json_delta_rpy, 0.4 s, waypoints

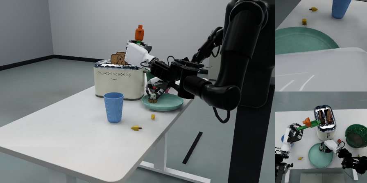R 409 14 -12, -6 86 -50, 99 12 10, 29, tips -45 121 184, -47 171 203, -49 123 148, -68 130 137, -88 137 128. L 430 123 263, 31 -81 49, 87 45 19, 14, tips 36 116 189, 39 168 200, 43 125 148, 65 130 141, 85 134 133. Camera -102 1095 403, 46 -83 -31, -88 -48 0

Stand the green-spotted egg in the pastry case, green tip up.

{"right": {"position": {"x": 0.8, "y": -0.4, "z": -0.4}, "rotation": {"roll": 0.0, "pitch": 0.0, "yaw": -0.1}, "grip": 0.50, "thumb": {"thumb_x": 0.0, "thumb_y": -0.2, "thumb_z": 0.1}, "index": {"index_x": 0.0, "index_y": 0.1, "index_z": 0.0}}, "left": {"position": {"x": 0.1, "y": 0.2, "z": 0.0}, "grip": 0.00, "thumb": {"thumb_x": -0.1, "thumb_y": -0.2, "thumb_z": 0.0}, "index": {"index_x": 0.0, "index_y": -0.4, "index_z": -0.1}}}
